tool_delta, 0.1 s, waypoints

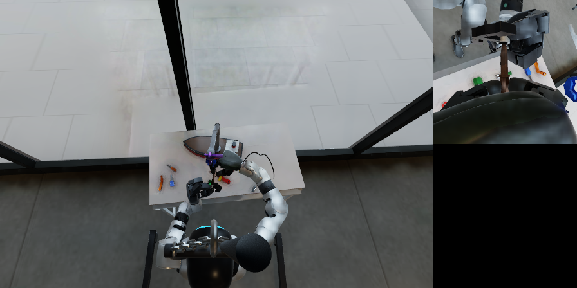R 6 899 283, -57 73 -37, -82 -48 32, 10, tips -28 78 129, -22 88 127, -57 44 58. L -13 891 215, 90 -42 14, -44 -88 19, 18, tips 22 65 120, 22 86 124, 50 34 46. Camera 1100, 1 91 42, 100 -1 0

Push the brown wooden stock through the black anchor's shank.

R507499502500500499490t500500500i500501500 L499500501500500500482i500500500
